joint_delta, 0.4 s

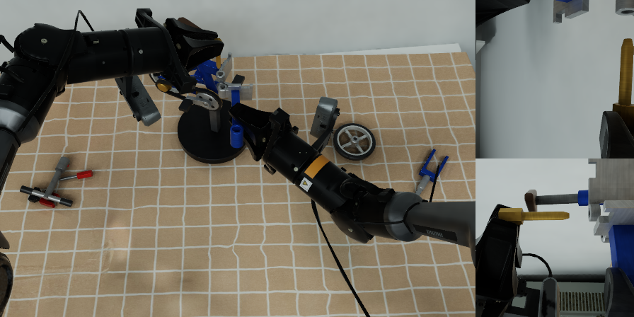R joints 30 105 -43 -10 -58 95, 400 -27 198, 77 64 0, 0 0 -100, 18. L joints -12 112 -101 -69 54 -98, 462 7 286, 34 -87 -36, 93 37 -1, 13. Camera 12 26 776, 48 -6 -88, -13 -99 0

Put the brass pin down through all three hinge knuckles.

R496507497493492502482 L494504509494485503487
